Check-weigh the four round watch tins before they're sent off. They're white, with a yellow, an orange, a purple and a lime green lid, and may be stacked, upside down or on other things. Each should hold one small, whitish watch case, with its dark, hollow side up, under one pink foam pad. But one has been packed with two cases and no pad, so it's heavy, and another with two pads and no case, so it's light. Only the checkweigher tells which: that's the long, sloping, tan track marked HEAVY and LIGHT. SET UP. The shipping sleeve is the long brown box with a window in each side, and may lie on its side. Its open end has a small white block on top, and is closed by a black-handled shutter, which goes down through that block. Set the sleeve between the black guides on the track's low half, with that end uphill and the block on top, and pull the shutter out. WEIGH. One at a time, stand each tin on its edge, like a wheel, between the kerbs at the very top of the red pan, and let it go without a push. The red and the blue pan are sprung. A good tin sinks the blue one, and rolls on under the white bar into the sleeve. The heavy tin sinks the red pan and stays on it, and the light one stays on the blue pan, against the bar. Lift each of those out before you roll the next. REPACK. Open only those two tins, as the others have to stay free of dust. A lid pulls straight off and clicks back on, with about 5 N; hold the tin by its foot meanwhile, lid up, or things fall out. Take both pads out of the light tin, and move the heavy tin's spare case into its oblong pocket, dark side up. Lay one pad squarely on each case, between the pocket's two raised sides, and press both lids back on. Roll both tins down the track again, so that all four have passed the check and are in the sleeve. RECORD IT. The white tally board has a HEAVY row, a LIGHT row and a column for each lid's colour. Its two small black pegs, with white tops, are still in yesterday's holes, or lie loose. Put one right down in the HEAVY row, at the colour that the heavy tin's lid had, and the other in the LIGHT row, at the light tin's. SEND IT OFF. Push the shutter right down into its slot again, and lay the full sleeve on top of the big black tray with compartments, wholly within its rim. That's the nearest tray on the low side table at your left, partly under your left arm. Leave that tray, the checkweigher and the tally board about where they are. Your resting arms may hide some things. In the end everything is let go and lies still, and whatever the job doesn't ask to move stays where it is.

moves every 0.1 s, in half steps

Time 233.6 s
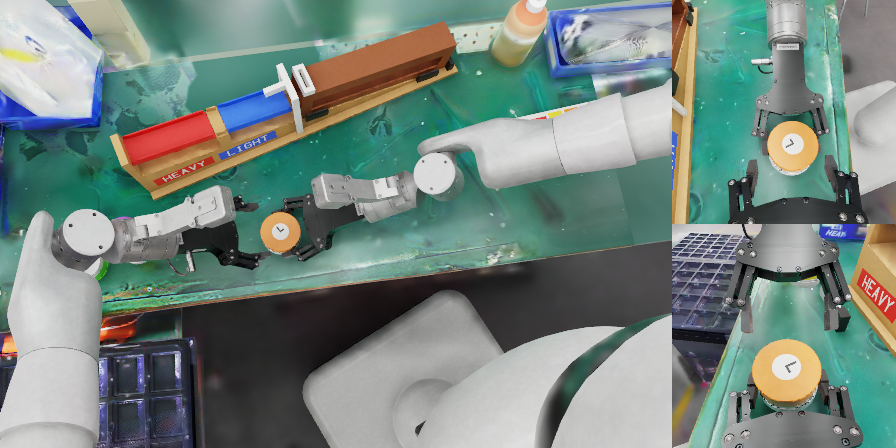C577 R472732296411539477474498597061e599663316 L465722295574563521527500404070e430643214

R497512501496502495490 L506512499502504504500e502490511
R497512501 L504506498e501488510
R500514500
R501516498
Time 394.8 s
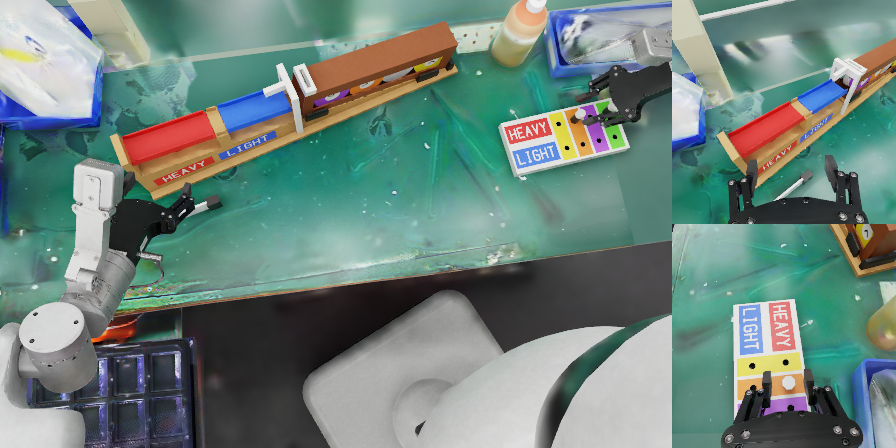C577 R594721346429570489484500599033e654628290 L434691305516553583598501481070e429636173

R551468514501522498500
R551488510501516498500
R544498505498512499500
R536498507498510499500
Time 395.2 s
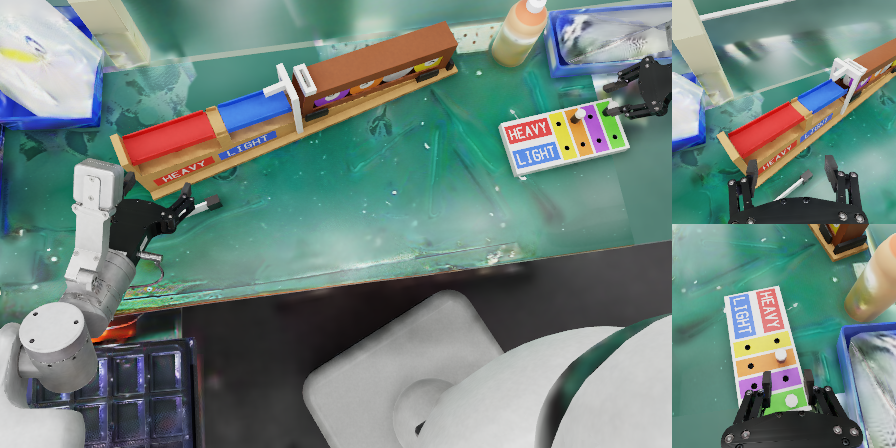C577 R603718348429570496494500600033e655624286 L434691305516553583598501481070e429636173

R523498505501506498500
R517504504501508498500
R515508503500508500500
R514510500497508501500
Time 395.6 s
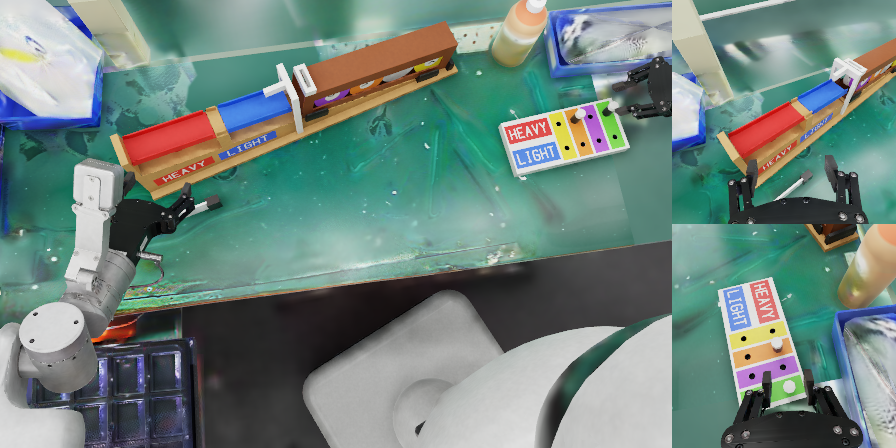C577 R606719348429570500500499600033e656623285 L434691305516553583598501481070e429636173

R514508504500508500500
R514508504500508500500
R515508503500506500500
R512506503500506500500
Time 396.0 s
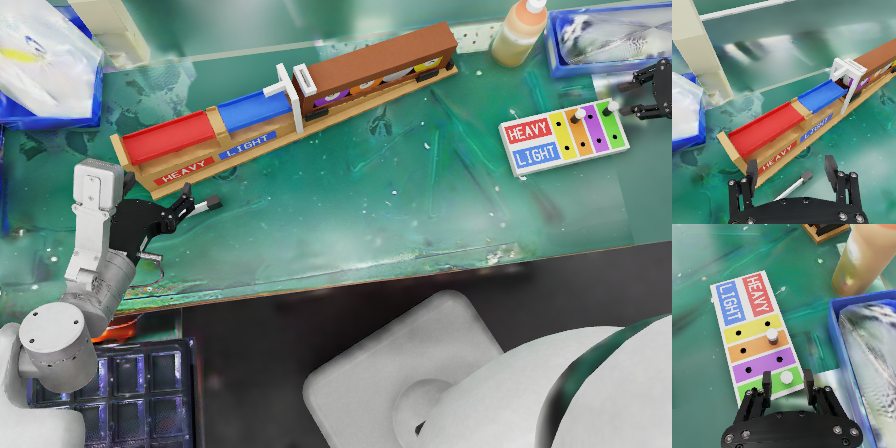C577 R609721349429570503504500600033e656623285 L434691305516553583598501481070e429636173

R506502502
hold
hold
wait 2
R496512499
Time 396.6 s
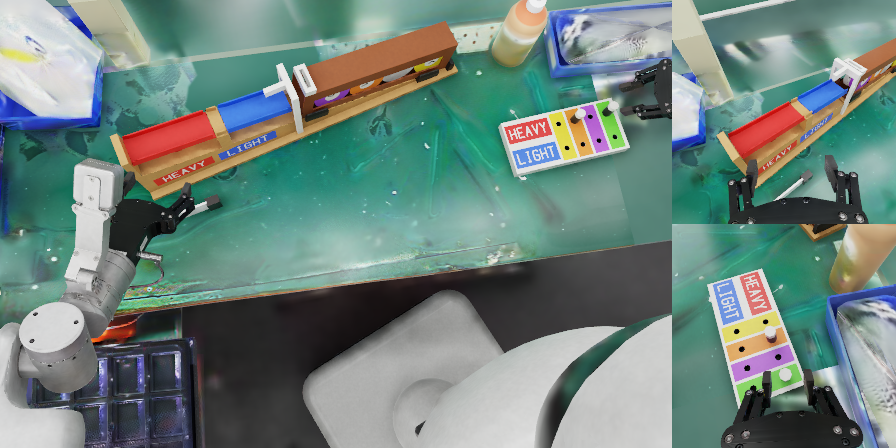C577 R609721349429570505506499600033e656623286 L434691305516553583598501481070e429636173

R492524497
R489530495
R492526497
R493522500
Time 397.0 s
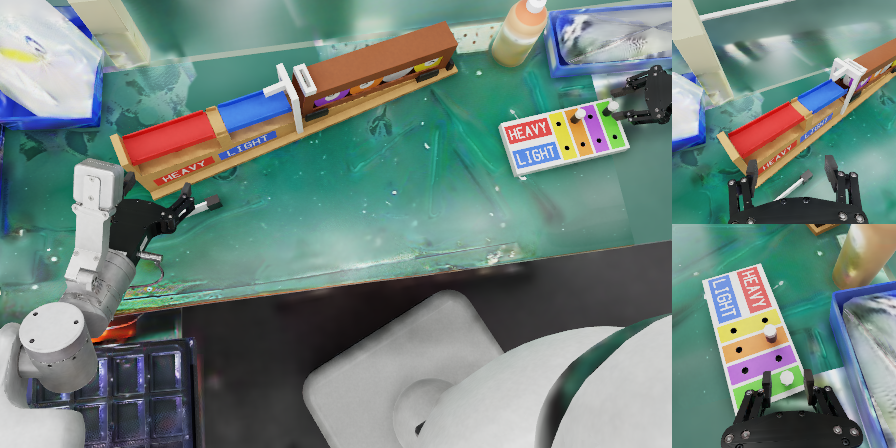C577 R608726349429570505506499600033e655625287 L434691305516553583598501481070e429636173

R493518500
R494516498
R496516499
R496512499
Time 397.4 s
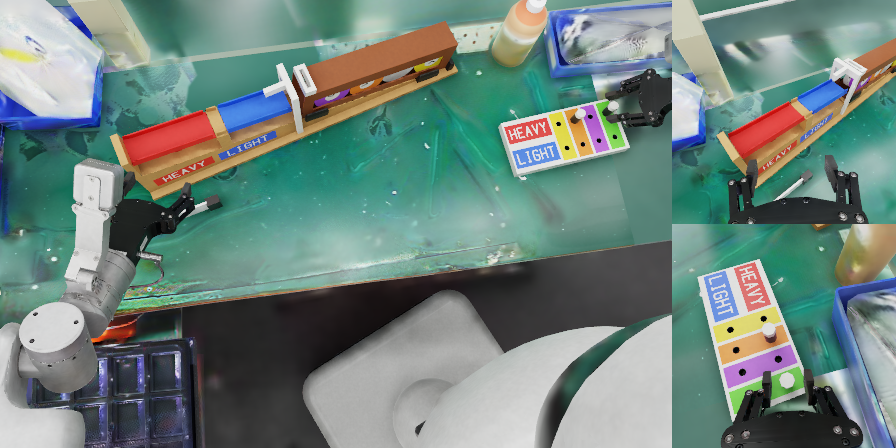C577 R607728349429570505506499600033e654627288 L434691305516553583598501481070e429636173

R496510499
R496512499
R497508498498498499472
R498504499498498499472
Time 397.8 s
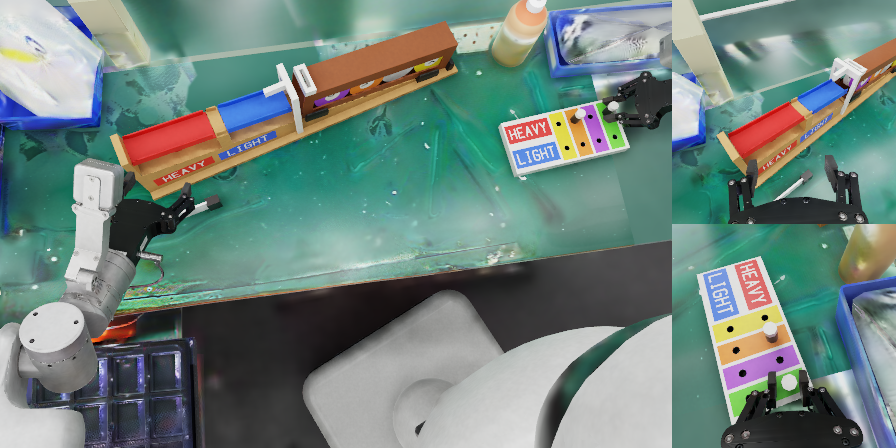C577 R607730349429570504505500600019e654627289 L434691305516553583598500481070e429636173

R499502502501500498483
R497500501500500500492
R497500501500500500492
R499500502500500500492
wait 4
R500492500
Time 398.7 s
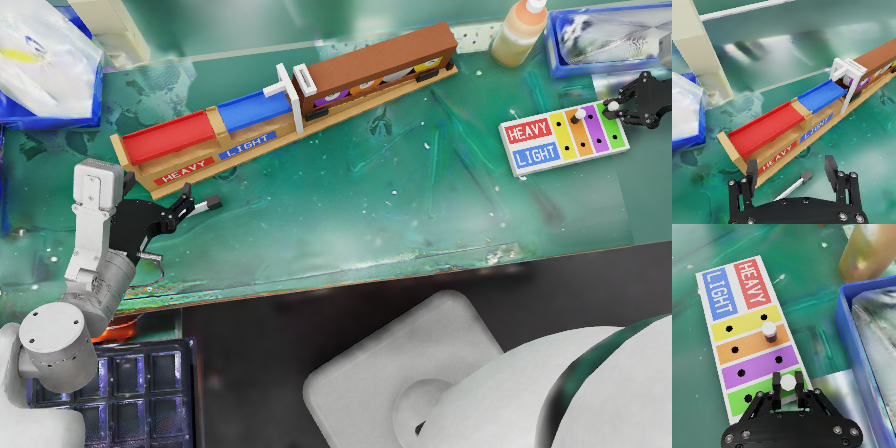C577 R607730349429571504505500600014e654627289 L434691305516553583598500481070e429636173

R500482500
R500466500
R501458498
R494462480
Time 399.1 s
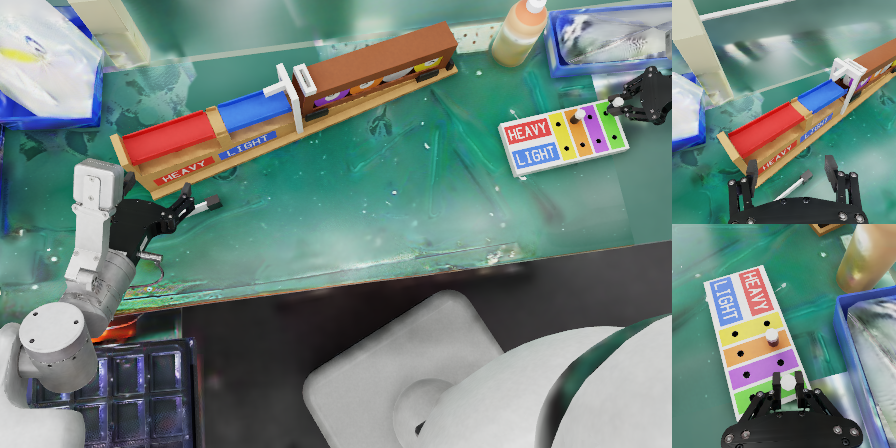C577 R606725348429571504505500600014e655624286 L434691305516553583598500481070e429636173

R490472465
R491482463
R496496469
R497506472
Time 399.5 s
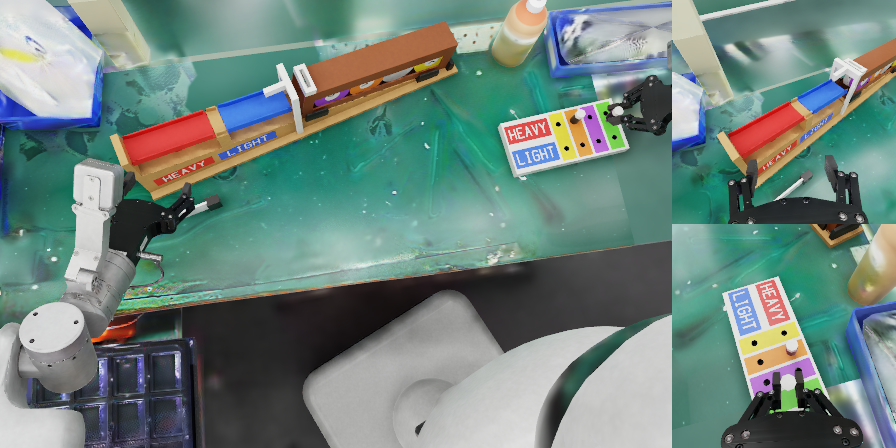C577 R604722342429570504505499600014e656619283 L434691305516553583598500481070e429636173

R496508476
R499506480
R499504483
R499504483
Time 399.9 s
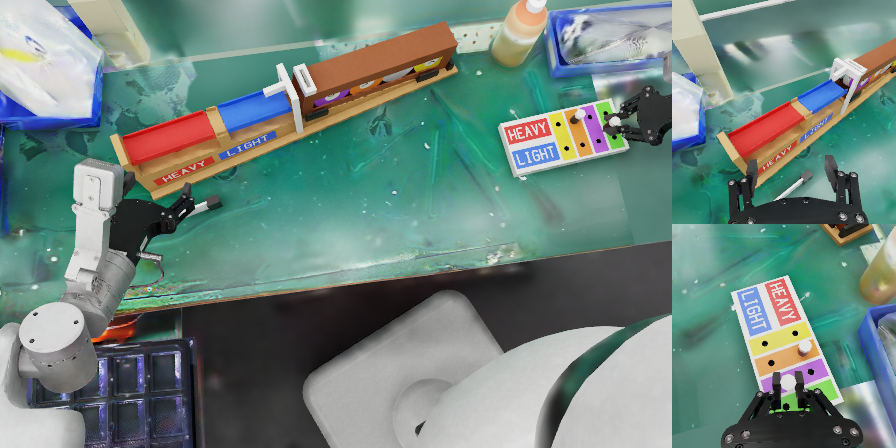C577 R603723339429570504505500600014e657618282 L434691305516553583598500481070e429636173

R498504484
R498506484
R500504488
R502502494
